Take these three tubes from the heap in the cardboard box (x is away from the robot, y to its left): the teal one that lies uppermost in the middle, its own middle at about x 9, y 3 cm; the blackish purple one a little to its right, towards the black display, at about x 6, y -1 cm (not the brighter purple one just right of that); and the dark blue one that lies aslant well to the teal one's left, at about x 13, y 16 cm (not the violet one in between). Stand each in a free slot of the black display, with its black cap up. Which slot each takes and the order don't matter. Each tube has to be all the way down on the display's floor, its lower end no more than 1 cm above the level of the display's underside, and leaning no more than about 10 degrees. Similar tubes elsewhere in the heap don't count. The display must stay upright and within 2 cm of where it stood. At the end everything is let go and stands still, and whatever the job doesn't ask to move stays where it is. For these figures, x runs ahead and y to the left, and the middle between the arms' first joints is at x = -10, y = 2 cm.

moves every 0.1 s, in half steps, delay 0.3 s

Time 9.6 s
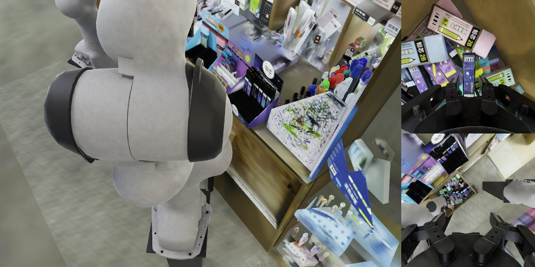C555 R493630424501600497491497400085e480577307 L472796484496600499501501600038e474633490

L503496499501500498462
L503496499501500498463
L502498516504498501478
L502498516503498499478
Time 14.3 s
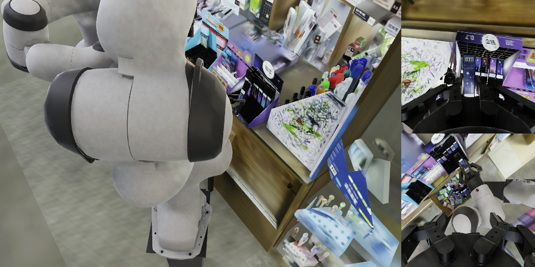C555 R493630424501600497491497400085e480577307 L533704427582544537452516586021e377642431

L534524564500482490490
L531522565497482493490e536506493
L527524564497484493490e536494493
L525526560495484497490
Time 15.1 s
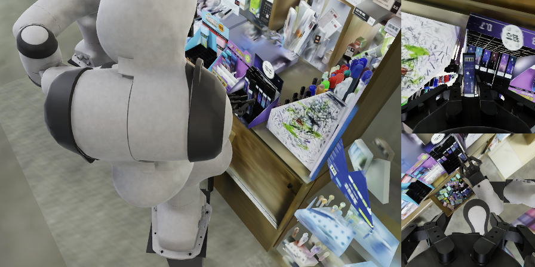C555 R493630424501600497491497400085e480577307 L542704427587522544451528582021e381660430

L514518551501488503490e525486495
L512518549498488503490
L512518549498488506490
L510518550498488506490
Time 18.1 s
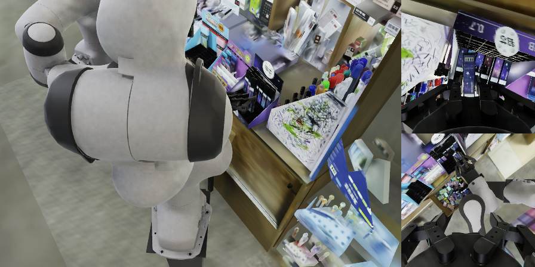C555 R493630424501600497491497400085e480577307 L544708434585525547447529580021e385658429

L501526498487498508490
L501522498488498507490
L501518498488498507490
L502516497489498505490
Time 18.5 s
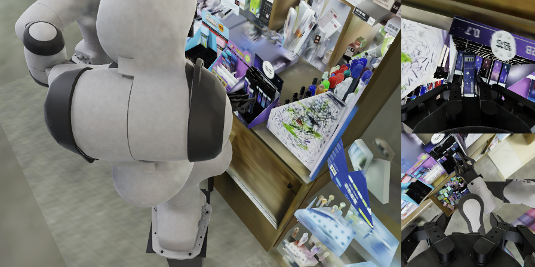C555 R493630424501600497491497400085e480577307 L544711434585526546448528581021e385657429

L502516497489498505490
L502514497489498505490
L502514497489498505490
L502512497491498506490
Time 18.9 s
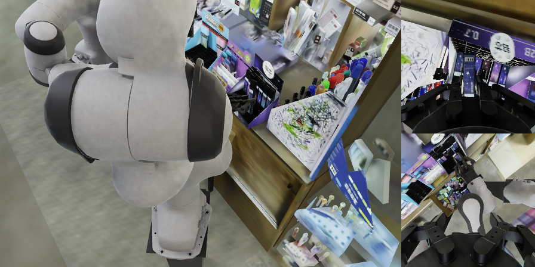C555 R493630424501600497491497400085e480577307 L544711435585527546448528580021e386657429

L502508497492498504490
L502504497
L502502497
L501502496
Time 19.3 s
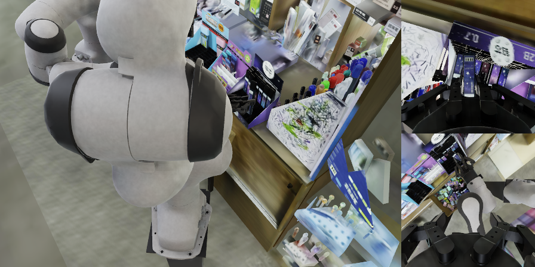C555 R493630424501600497491497400085e480577307 L544713435584529545447530579021e387655429

L501504496
L502502497
L503500499
hold
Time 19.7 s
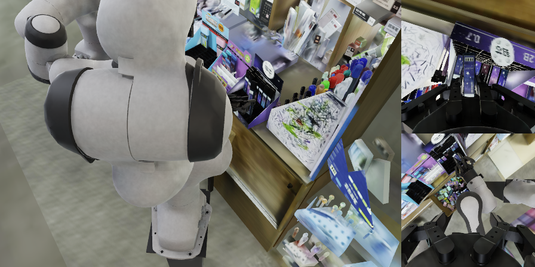C555 R493630424501600497491497400085e480577307 L544713434583532545446532578021e388652428

hold
L502498501509504501490
L502498501514506505490
L502498504519506508490
L502496504522508510490
L501498506518506510490
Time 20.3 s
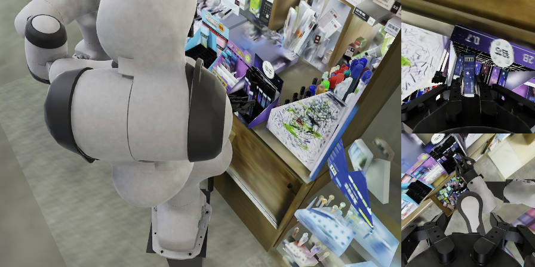C555 R493630424501600497491497400085e480577307 L544713434583532545446531578021e388652428

L501498506512504508490e506484499
L499498504507502504490e506484499
L501498503504502505490
L502500504
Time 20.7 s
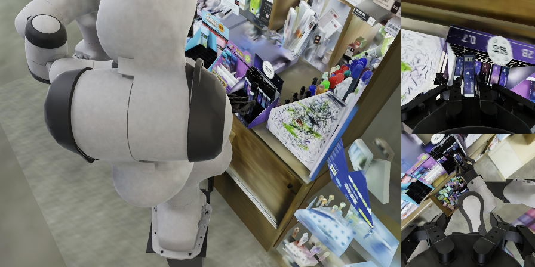C555 R493630424501600497491497400085e480577307 L544713434584530545448523582021e388652428

L505500503
L508502506
L510504507
L507504504
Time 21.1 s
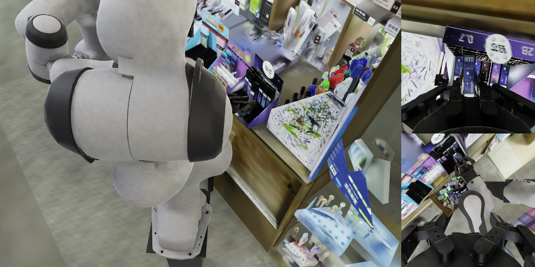C555 R493630424501600497491497400085e480577307 L544713435584529545449520584021e389652428

L505504503
L502504504
L501504503
L501504503
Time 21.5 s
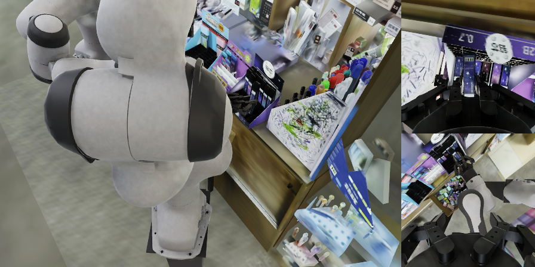C555 R493630424501600497491497400085e480577307 L546713435584530545449520583021e390652428

L501504503
L501504503
L501504503
L501504503
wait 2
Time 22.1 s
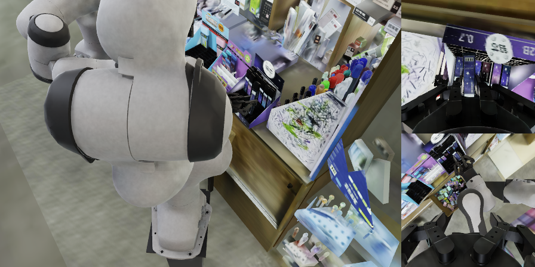C555 R493630424501600497491497400085e480577307 L546713435584530545449520583021e390651428

hold
hold
hold
hold
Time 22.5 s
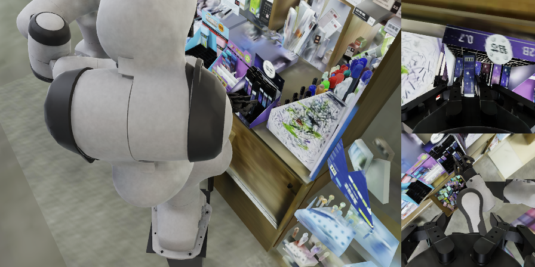C555 R493630424501600497491497400085e480577307 L546714435584531545448520583021e391650428

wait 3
L497502501505498496490
L497506498509496494490
L494506494514496490490
L494506491519498486490
L493506488523500484490e483552503
L495508487524502482490e482556505
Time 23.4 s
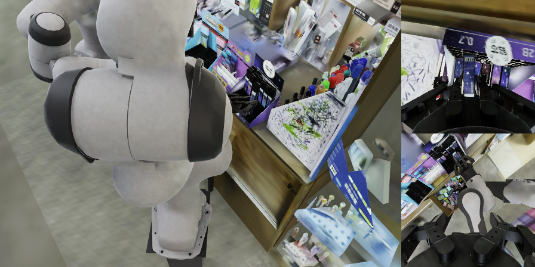C555 R493630424501600497491497400085e480577307 L546714435583531546448518583021e391651428

L492510487523502480490
L493510486521504480490
L493512486520504477490e484556506
L491512484520504477490e487552505
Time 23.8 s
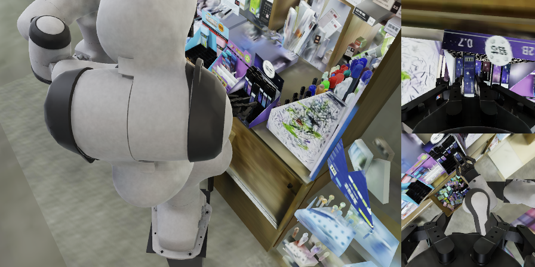C555 R493630424501600497491497400085e480577307 L545714434584524549448511584021e390653428

L493512486520504477490
L494508484519504479490
L496510485515504481490e498534503
L495512487511504483490e502522501
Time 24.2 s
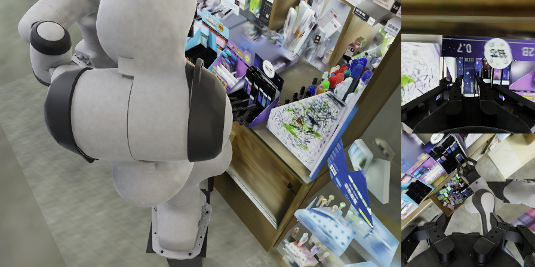C555 R493630424501600497491497400085e480577307 L544715432585514550449505586021e389657429

L496512488507504486490
L500510490503502488490
L501508491502502489490e513500499
L501508491503502488490e517496500
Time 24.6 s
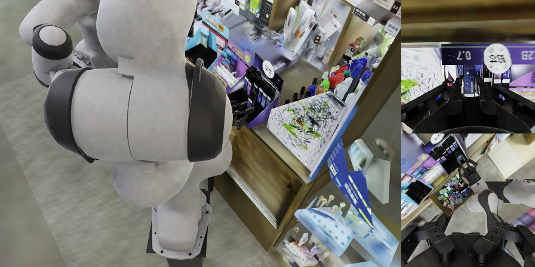C555 R493630424501600497491497400085e480577307 L543717431587506550450500587021e389659429

L500508493500500490490
L500504493497498493490
L502498494496498495490
L502498494495500497490
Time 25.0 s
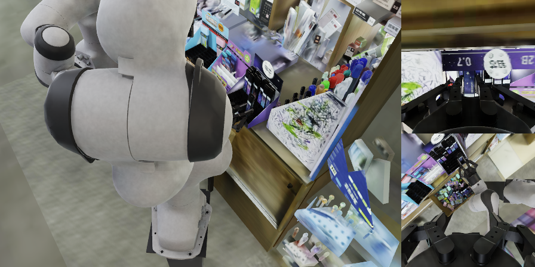C555 R493630424501600497491497400085e480577307 L543719431587501549451498587021e391660429

L502498494495500497490
L502498494495500497490
L502498494495500497490
L502498494
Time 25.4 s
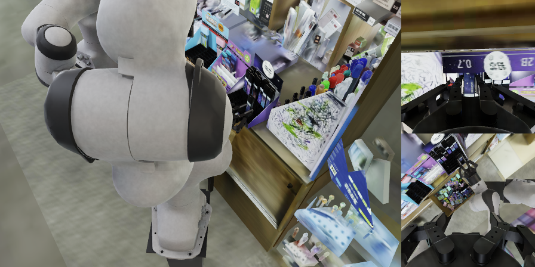C555 R493630424501600497491497400085e480577307 L543720430587500549451497587021e392660429

L501498496
L499498497
hold
hold
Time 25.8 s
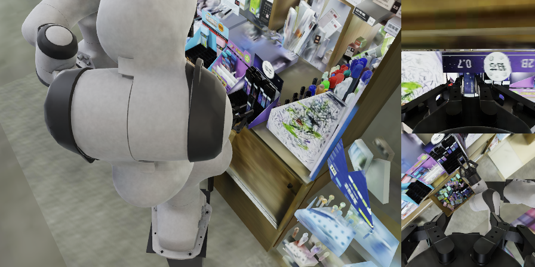C555 R493630424501600497491497400085e480577307 L543720430587500549451500587021e392659428

hold
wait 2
L498498499500500500514
L498498499500500500513
L498498499500500500513
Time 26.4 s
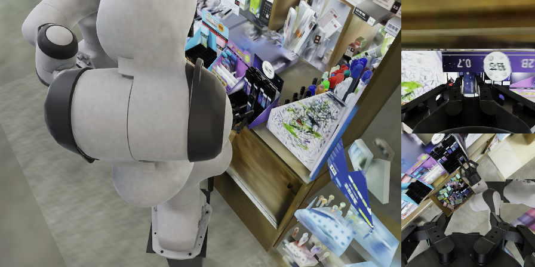C555 R493630424501600497491497400085e480577307 L543720430587500549451500587021e392659428

L497498501500500500508e511474498
Le511476498
L497502505
L501504506
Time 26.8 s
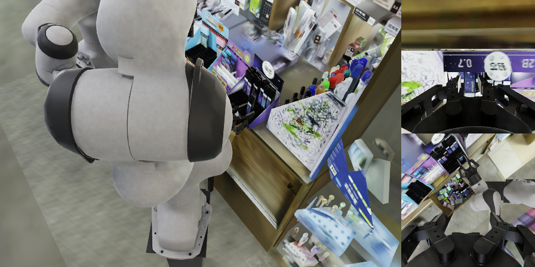C555 R493630424501600497491497400085e480577307 L543719429587500549451500587034e392658428

L503502507
L504502505
L501502503
hold
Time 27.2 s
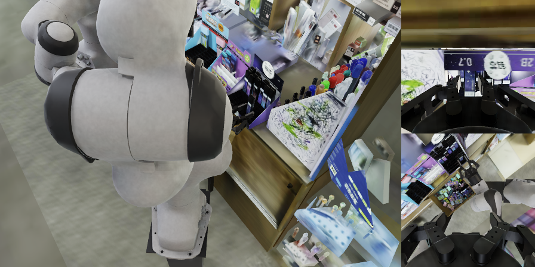C555 R493630424501600497491497400085e480577307 L542719429587500549451501587035e393656428

hold
hold
hold
hold
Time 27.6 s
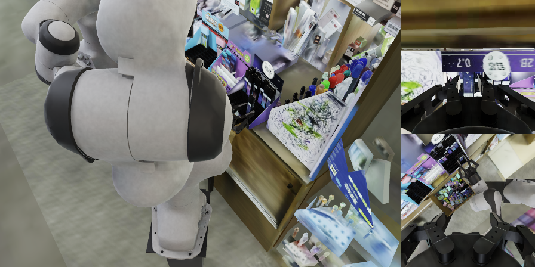C555 R493630424501600497491497400085e480577307 L543720430587501550450500587035e394655428

L472496484
L447496471
L423496460
L418496471489498512500e456428504
L423498489480496525500e471392507
L435498514470490538500
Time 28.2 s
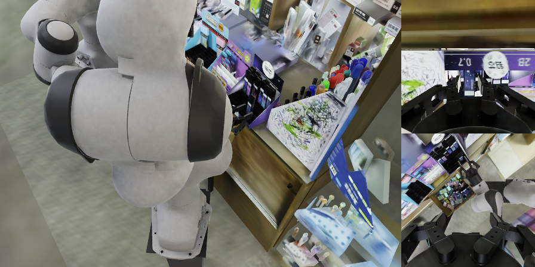C555 R493630424501600497491497400085e480577307 L540720427587500549451500587035e392654428

L444498532464488546500
L450502539464488550500
L449508540463488555500
L445514538463488555500
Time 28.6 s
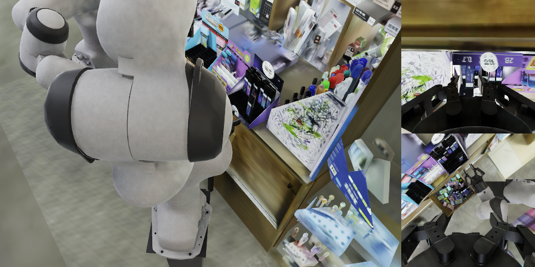C555 R493630424501600497491497400085e480577307 L530719422586511549450504587035e388644429

L443518534463488555500
L441520530463490555500
L439520526461490554500
L439518526461490554500
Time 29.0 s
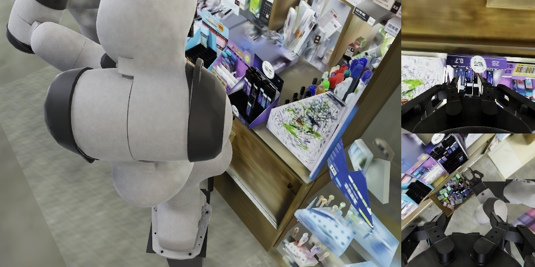C555 R493630424501600497491497400085e480577307 L525718425580534549446507584035e391626432

L437516525461490554500
L437516525461492554500
L437514522460492552500
L437514522460492552500
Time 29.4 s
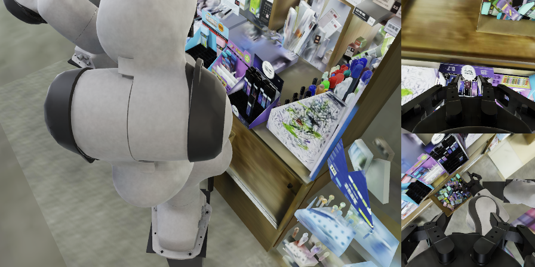C555 R493630424501600497491497400085e480577307 L518719427565562544439509579035e400606442

L435512521461494551500
L436512520459494550500
L436510520460494548500
L438512521461494546500
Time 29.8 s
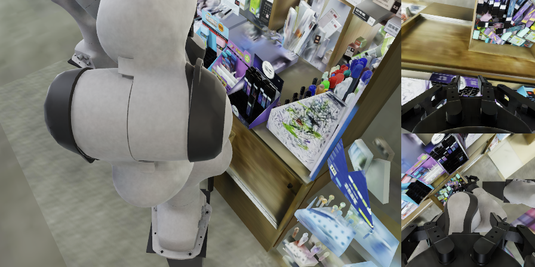C555 R493630424501600497491497400085e480577307 L512720430546582534433507574035e410592455

L438512523461494546500
L442526526463492545500
L443538531464492543500
L445560538472494534500
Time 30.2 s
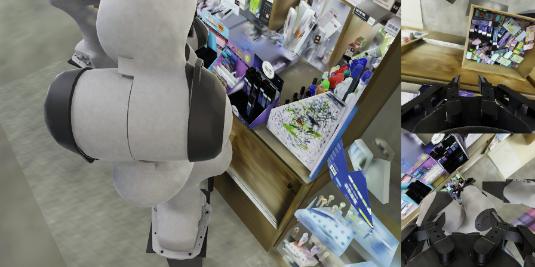C555 R493630424501600497491497400085e480577307 L505720431523596518428504570035e419584468

L448580542480496525500
L455596542490498515500
L463610540496498507500
L471614539
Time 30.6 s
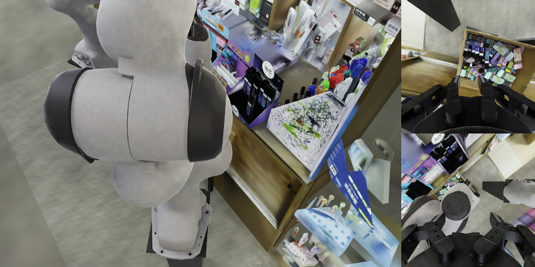C555 R493630424501600497491497400085e480577307 L498724433502600500425502566035e425582476

L478622540
L483626544
L485628548
L489606545
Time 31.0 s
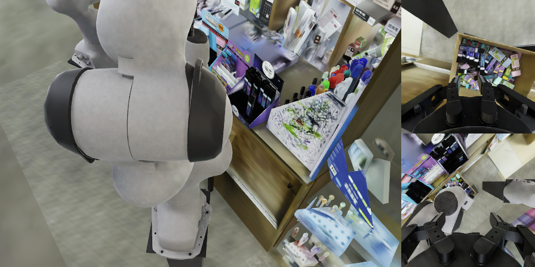C555 R493630424501600497491497400085e480577307 L493734437498600496425501566035e429585475

L489606545
L490606544
L490614544
L491600538
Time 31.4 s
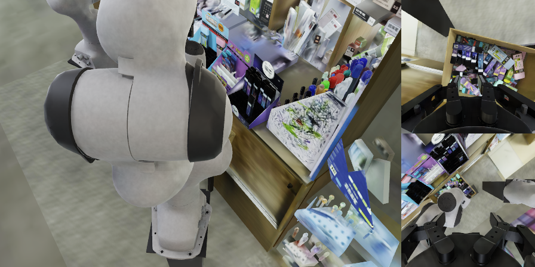C555 R493630424501600497491497400085e480577307 L491747441498600496425501566035e437591471

L492608540
L491612542
L490618544
L489606541
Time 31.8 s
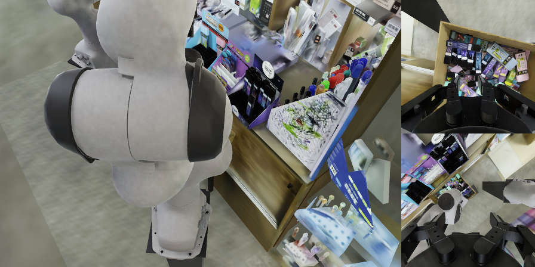C555 R493630424501600497491497400085e480577307 L489758444498600496425501566035e444598470

L489600541
L489590538
L491582535
L489574534
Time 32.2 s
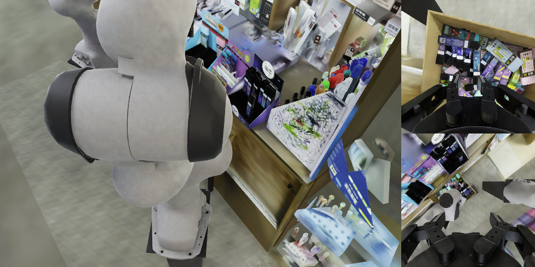C555 R493630424501600497491497400085e480577307 L488769447498600496425501566035e452606470

L489568534
L490562532
L490556532
L490554532
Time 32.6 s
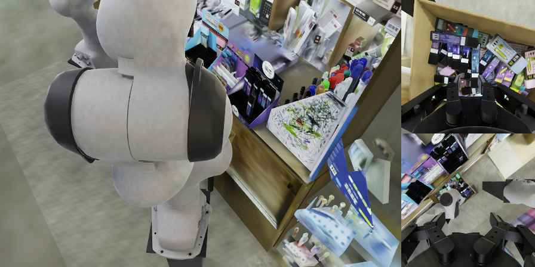C555 R493630424501600497491497400085e480577307 L487776449497600495424501565035e457613470

L489554531
L489554531
L489550531
L490544529
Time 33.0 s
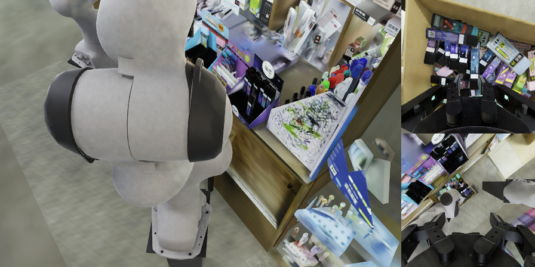C555 R493630424501600497491497400085e480577307 L487780450498600495424501565035e459616470

L490540529
L489536527
L489534527
L490532525
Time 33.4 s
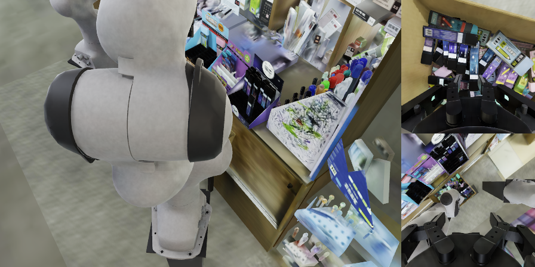C555 R493630424501600497491497400085e480577307 L487782451498600495424501565035e461618471

L493524517
L499512509
hold
L504494498
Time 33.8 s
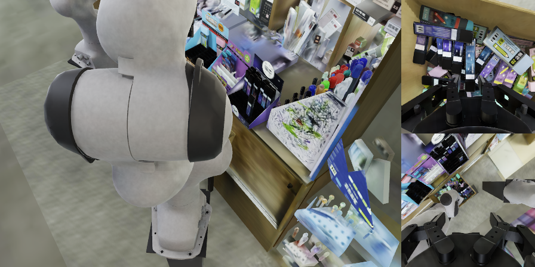C555 R493630424501600497491497400085e480577307 L485785453498600497424500566035e462621471

L504492498
L500492500
L499492502
L496492502
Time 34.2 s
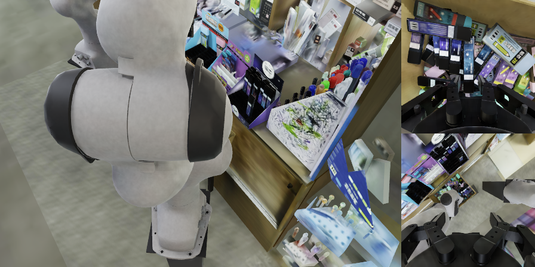C555 R493630424501600497491497400085e480577307 L485787454498600497425500566035e463623470

L496492502
L496492502
L497492501
L497492501
L496494502
L494496501
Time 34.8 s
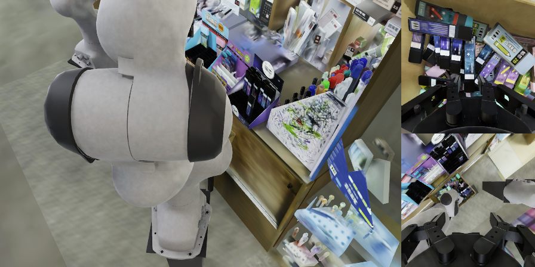C555 R493630424501600497491497400085e480577307 L486787454498600497424501565035e463623470

L493496503
L493498503
L496498502
hold
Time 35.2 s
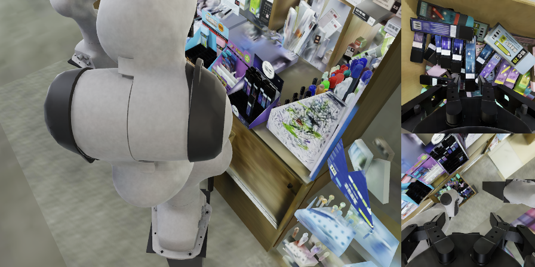C555 R493630424501600497491497400085e480577307 L486787454498600497424501565035e462622470

hold
hold
hold
hold
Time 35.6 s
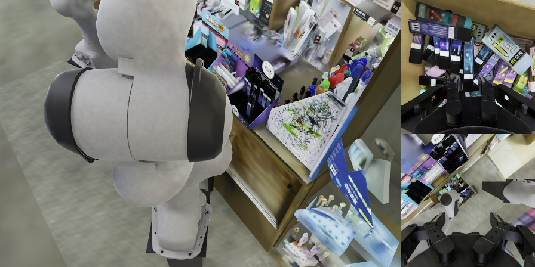C555 R493630424501600497491497400085e480577307 L485786454498600497425500566035e462622470

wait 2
L499512497
L501520496
L501528496
L501528496
L502534497
L503538495
L504542493
L508546491
L509546490
L511540491
L511534491
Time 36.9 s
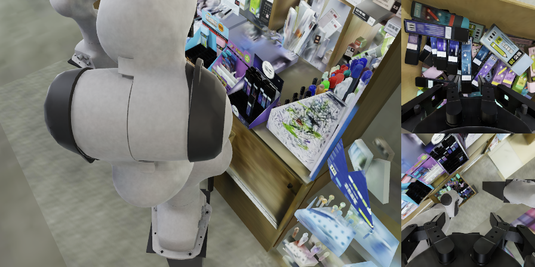C555 R493630424501600497491497400085e480577307 L484788454497600498425499566035e462623470

L510530492
L510526492
L510526492
L509524494
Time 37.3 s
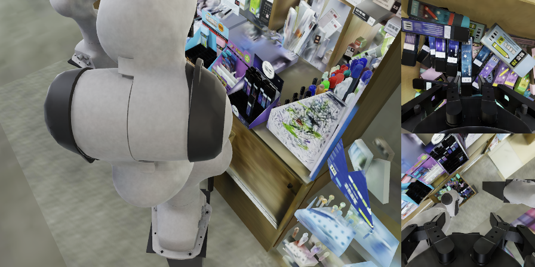C555 R493630424501600497491497400085e480577307 L484790454496600498425499566035e463625470

L506520494
L502512497
L501504498
hold
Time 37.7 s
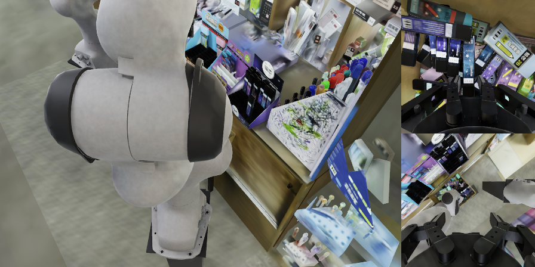C555 R493630424501600497491497400085e480577307 L485792454497600498425499566035e464627469

hold
L498500499499500502465
L497500501499502502465
L497500501499500502466
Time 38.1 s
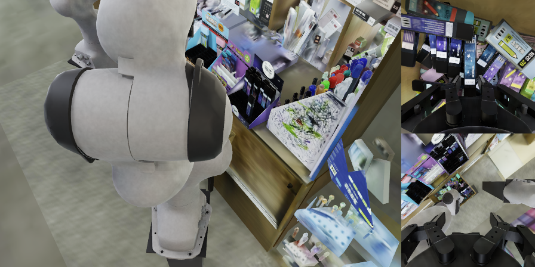C555 R493630424501600497491497400085e480577307 L486793453498600497425500566035e464629469

L491504506501500503477
L490504508501500503478
L490504508501500503478
L490504508501500503478
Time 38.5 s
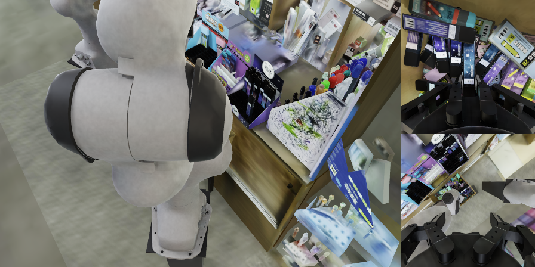C555 R493630424501600497491497400085e480577307 L487793452499600497425501566022e464629469

L491504506
L491504506
L490504508
L491504506
L491504506
L495502511
L500500517
L504498522
L508496527
L508452527
L508408524
L510364514508500496490
